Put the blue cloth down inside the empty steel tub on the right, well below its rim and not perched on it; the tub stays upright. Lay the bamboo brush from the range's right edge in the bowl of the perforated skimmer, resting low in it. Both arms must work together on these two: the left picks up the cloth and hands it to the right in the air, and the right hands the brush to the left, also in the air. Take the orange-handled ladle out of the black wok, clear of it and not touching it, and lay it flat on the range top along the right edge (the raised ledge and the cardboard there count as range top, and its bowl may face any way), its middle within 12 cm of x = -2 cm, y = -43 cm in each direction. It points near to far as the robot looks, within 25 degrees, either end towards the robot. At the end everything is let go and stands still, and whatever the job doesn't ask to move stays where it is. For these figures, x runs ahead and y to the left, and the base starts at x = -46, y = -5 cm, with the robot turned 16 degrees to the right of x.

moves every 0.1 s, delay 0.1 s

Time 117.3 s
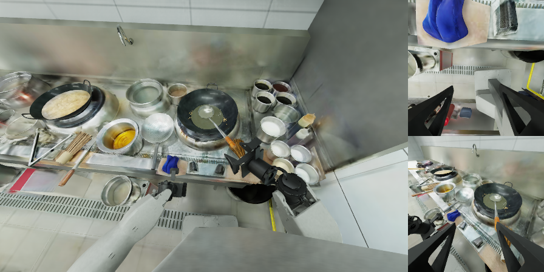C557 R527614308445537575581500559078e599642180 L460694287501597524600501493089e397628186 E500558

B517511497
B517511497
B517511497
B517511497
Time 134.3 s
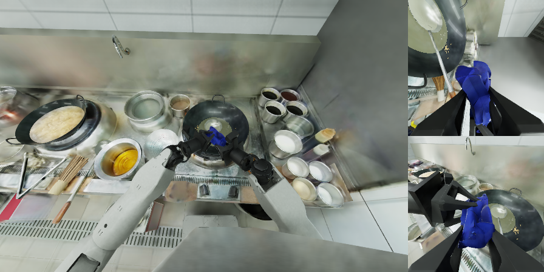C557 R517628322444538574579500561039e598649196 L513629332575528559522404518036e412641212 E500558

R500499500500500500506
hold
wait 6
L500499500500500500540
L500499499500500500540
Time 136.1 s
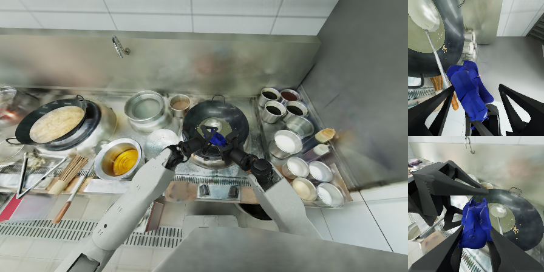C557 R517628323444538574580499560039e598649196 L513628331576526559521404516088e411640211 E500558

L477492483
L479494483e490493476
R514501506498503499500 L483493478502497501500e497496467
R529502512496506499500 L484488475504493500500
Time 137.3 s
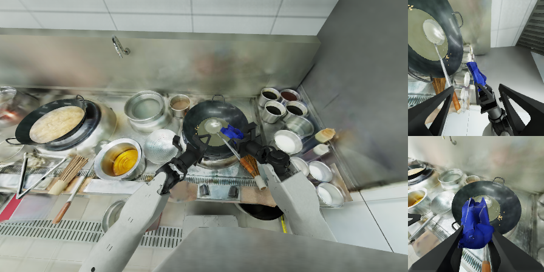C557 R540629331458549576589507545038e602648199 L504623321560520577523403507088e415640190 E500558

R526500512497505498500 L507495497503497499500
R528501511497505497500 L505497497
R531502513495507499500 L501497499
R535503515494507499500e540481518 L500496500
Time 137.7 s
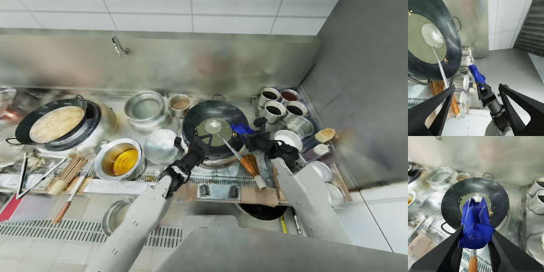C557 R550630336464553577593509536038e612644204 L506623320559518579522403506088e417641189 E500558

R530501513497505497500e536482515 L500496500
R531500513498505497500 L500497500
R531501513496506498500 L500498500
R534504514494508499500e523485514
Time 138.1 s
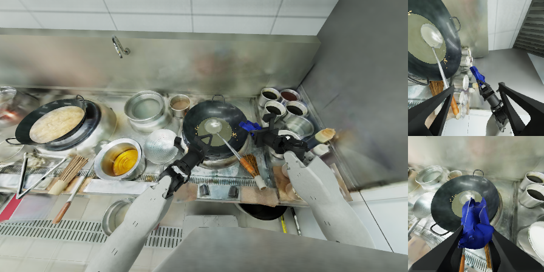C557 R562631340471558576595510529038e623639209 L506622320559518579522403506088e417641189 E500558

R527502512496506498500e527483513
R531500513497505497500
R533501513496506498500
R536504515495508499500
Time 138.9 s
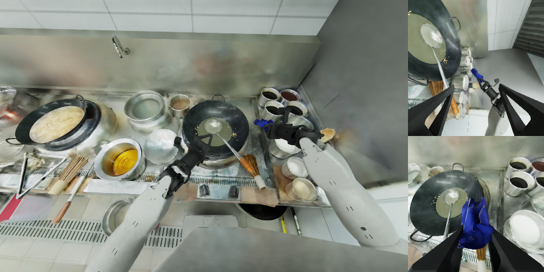C557 R584634349484567572599511512038e636631216 L506622320559518579522403506088e417641189 E500558

R528503512496506498500e518484510
R523504511497504500500e523478510
R531504512496504499500
R546503517496508497500
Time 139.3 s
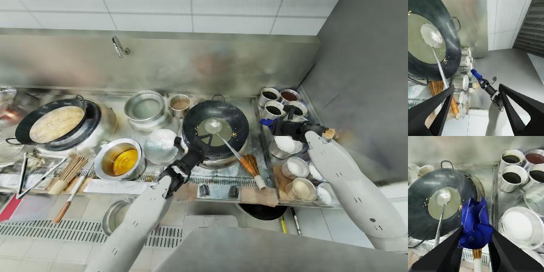C557 R594637353489572569599510505038e641626220 L506622320559518579522403506088e417641189 E500558

R531501513497506498500e519479511
R523504510496505499500e523474511
R530505511495505498500
R547501518497508496500
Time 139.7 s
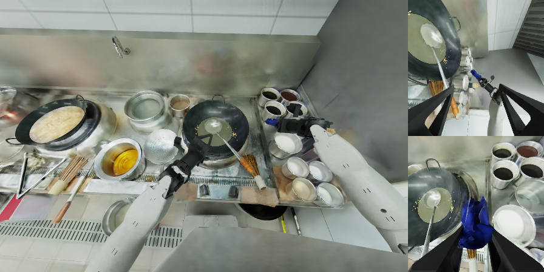C557 R605640357495576565599509496038e647619223 L506622320559518579522403506088e417641189 E500558

R533500513498506498500e517477510
R526505510497504499500e520474510
R531506511496504499500
R547502518497508497500
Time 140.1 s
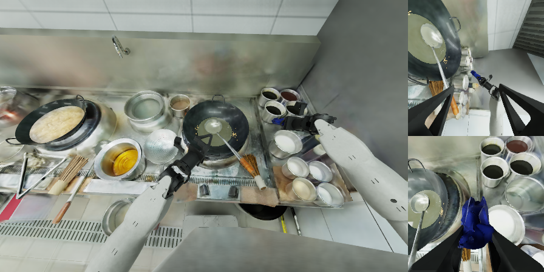C557 R616643362500579562599508489038e652613227 L506622320559518579522403506088e417641189 E500558

R531500513498506498500e513479512
R526504510497505499500e515475512
R532504511496504499500
R547500518497507497500
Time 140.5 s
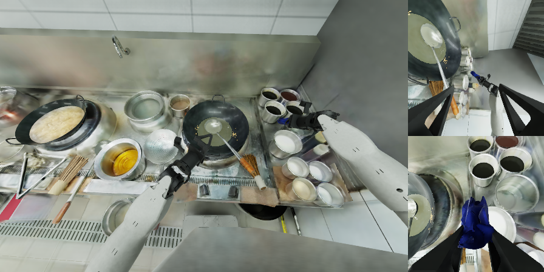C557 R627647366505582557598507482038e655607231 L506622320559518579522403506088e417641189 E500558

R532499513498505498500e508482513
R525503511497505499500e508480513
R531503512496505499500
R545499518497508498500
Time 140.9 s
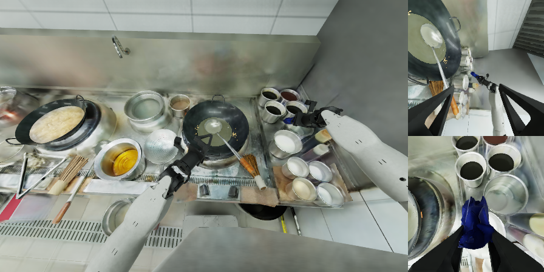C557 R638650370510585552597505475038e657603236 L506622320559518579522403506088e417641189 E500558

R530498513498505499500
R523504511497504500500e503486514
R522507511497504500500e504483516
R530503513497505499500
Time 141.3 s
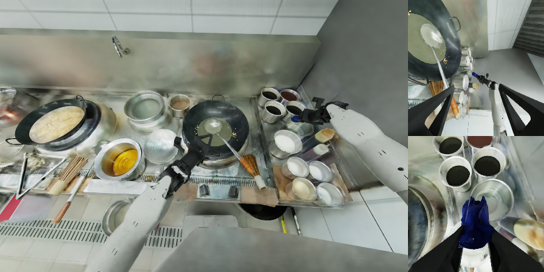C557 R646655374512587547595503470038e657600241 L506622320559518579522403506088e417641189 E500558

R535492514499506498500
R523491511500504499500
R513499506499502499500e503487509
R508504504498501500500e504486509
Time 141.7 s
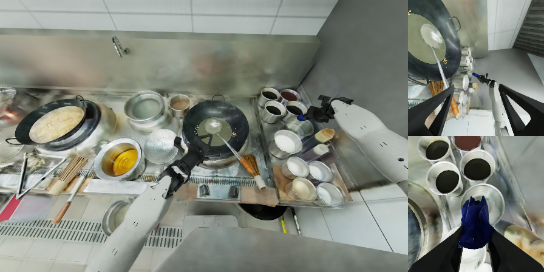C557 R657653378518587546593500463038e657597246 L506622320559518579522403506088e417641189 E500558

R511499505499502500500
R517490507500503499500
R514493506
R510499503499502499500e503488506
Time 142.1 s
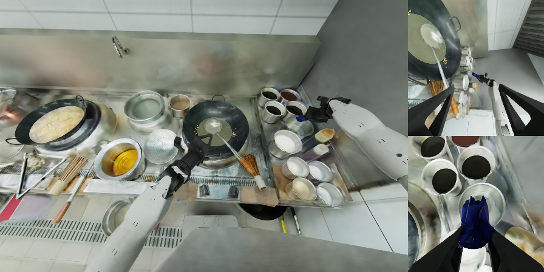C557 R660653380518588544592501462038e657595248 L506622320559518579522403506088e417641189 E500558

R509501502e504486506
R508496504
R510490505
R509492503
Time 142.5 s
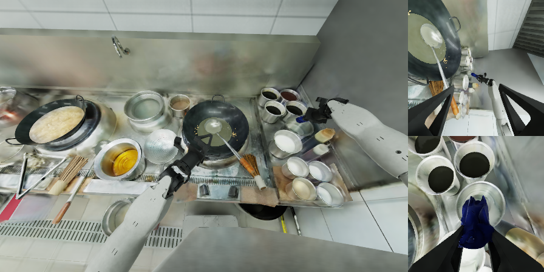C557 R661655380518588543592500461038e658593249 L506622320559518579522403506088e417641189 E500558

R504497500
R502498500
R502498500
R503499499
R502499500
R502498500
R501498500
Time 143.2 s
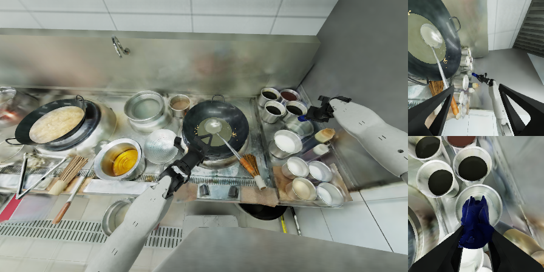C557 R662655380519588543592500460038e658593250 L506622320559518579522403506088e417641189 E500558

hold
hold
R503514501496501502500
R505529503492502503500
R503525505494502503500
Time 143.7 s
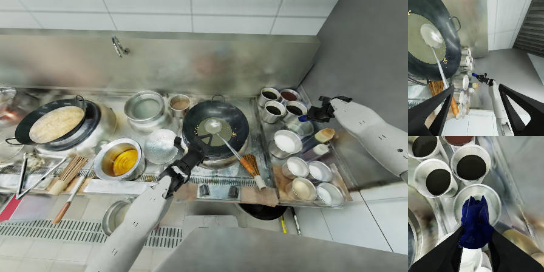C557 R666658380519590538591498458038e656593252 L506622320559518579522403506088e417641189 E500558

R493528506495501504500
R494531507494501505500e485502523
R501531507493502503500e484500526
R502527508495501502500
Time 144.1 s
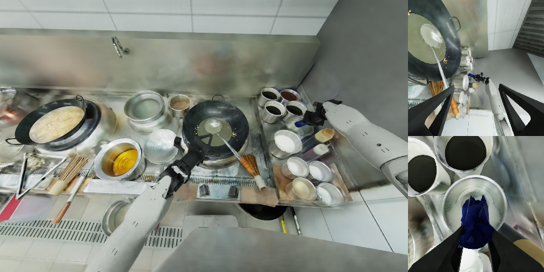C557 R666673380516595529590498458038e650597259 L506622320559518579522403506088e417641189 E500558

R500523510498501502500
R497515507
R495517503
R496518503e494498509
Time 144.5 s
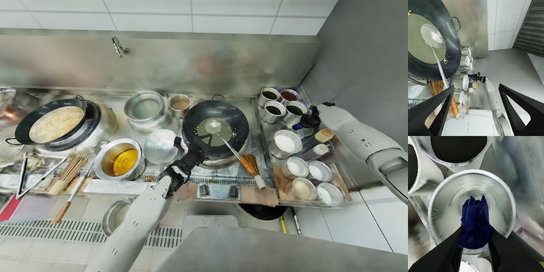C557 R666679383514595527590499457038e646598265 L506622320559518579522403506088e417641189 E500558

R499518503e494496510
R499509504
R498503507
R498505505
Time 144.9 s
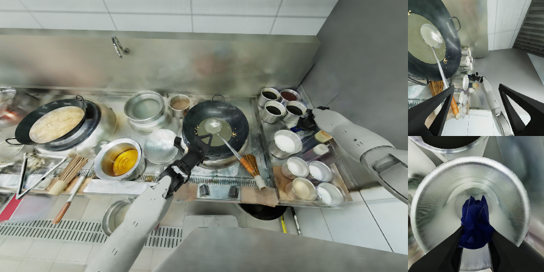C557 R667685383515595527590498457038e644598267 L506622320559518579522403506088e417641189 E500558

R497509502
R496510501
R496509502e497496506
R497509501e497495507
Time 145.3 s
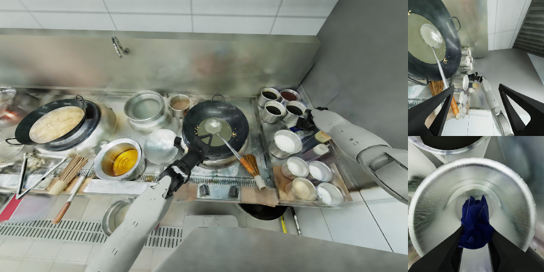C557 R667689383515595526590497457038e642598269 L506622320559518579522403506088e417641189 E500558

R498503504
R499497506501501501524
R498498503501500501524
R496500501500500501516
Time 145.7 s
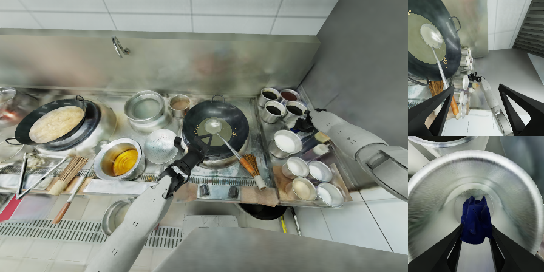C557 R667690384514595527590499456058e642597270 L506622320559518579522403506088e417641189 E500558

R497501500
R497502500
R497501501
R498500500
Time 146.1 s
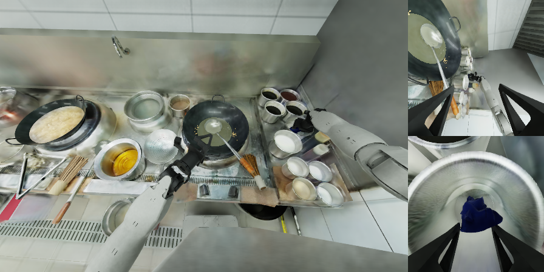C557 R667690384514595527590499456060e642597270 L506622320559518579522403506088e417641189 E500558

hold
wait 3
R500485500
R500472500
R500465500
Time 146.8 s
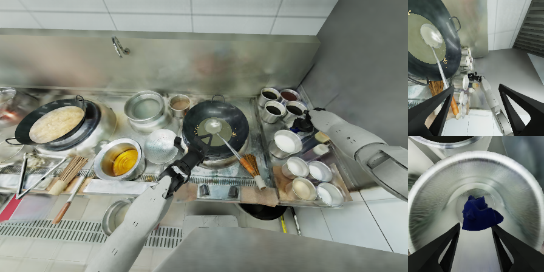C557 R664686384513596526590499457060e643596270 L506622320559518579522403506088e417641189 E500558

R507465499
R507479499
R504491500
R500498500
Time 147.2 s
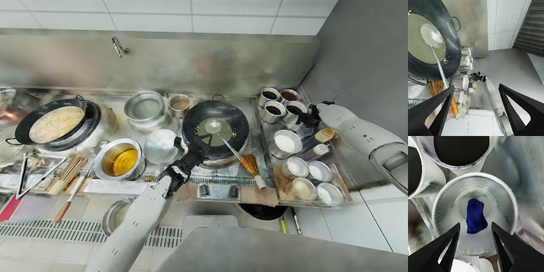C557 R667677384514595527590499456060e647593267 L506622320559518579522403506088e417641189 E500558

R498500500
R498500500
hold
hold
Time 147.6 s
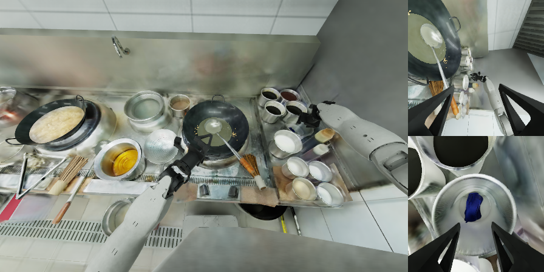C557 R667677384514595527590499456060e648593267 L506622320559518579522403506088e417641189 E500558

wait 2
R490487499501498500500
R480475498502496499500
R473472492504495500500
R480476482504496499500
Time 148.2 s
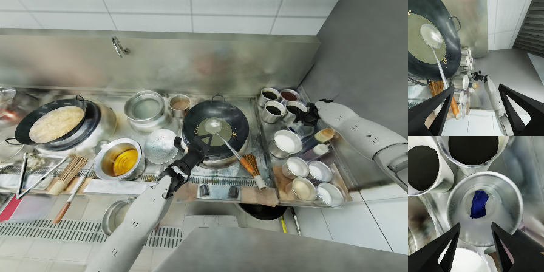C557 R657670385512594530592501461060e651591263 L506622320559518579522403506088e417641189 E500558

R484483475503496499500
R485490470502496499500
R483493468502496499500e522481472
R481495466502496499500e521480472
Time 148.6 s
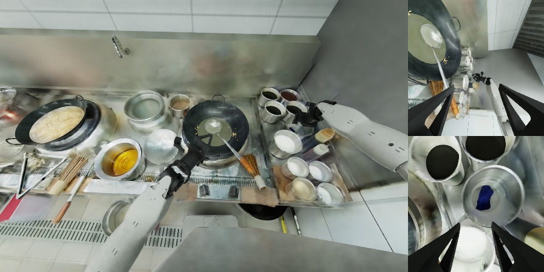C557 R648666375511593535594502466060e659587253 L506622320559518579522403506088e417641189 E500558

R492494479502497499500
R493488484503498499500
R489491478503497499500
R479493468503495500500
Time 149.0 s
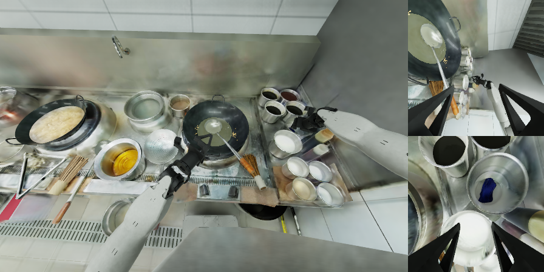C557 R642663367510592538596502471060e664582246 L506622320559518579522403506088e417641189 E500558

R491498477
R492499476501498499500
R488496475502497499500
R477495468503495500500
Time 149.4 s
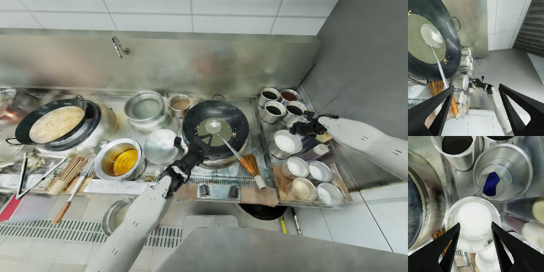C557 R635662357508591541597502475060e668578239 L506622320559518579522403506088e417641189 E500558

R490497478502497499500
R492500478501497499500
R488499475502497499500
R478498468503496500500
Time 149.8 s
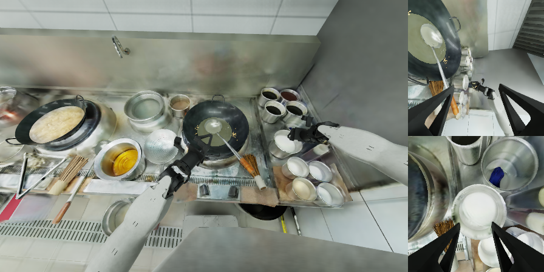C557 R629661348507589545598503480060e670574233 L506622320559518579522403506088e417641189 E500558

R488500477501497500500
R490502478501497499500
R487501476503497499500
R479501469503495499500
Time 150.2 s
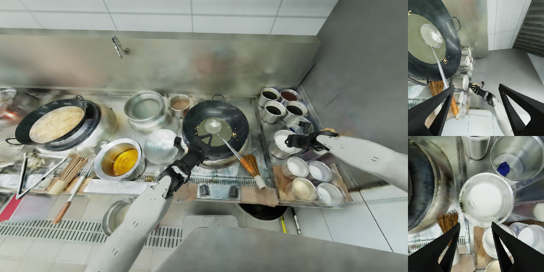C557 R622661339505587548599503485060e672571228 L506622320559518579522403506088e417641189 E500558

R488503477501497499500
R489504479501497500500
R486503477503497500500
R481504469503495499500
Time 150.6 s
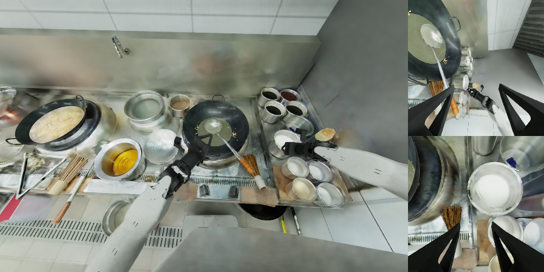C557 R616662331503586551599503490060e673569225 L506622320559518579522403506088e417641189 E500558

R487506476501497500500
R488506479501497500500
R486505479503497499500
R480507472503495499500
